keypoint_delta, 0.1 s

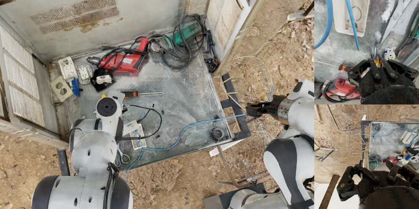R 340 861 268, -13 89 43, -95 0 -30, 88. L -195 1235 314, -8 99 15, -88 0 -47, 20. Camera 1255, 0 96 29, 100 0 0

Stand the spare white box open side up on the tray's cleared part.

L500479500496500499504500503
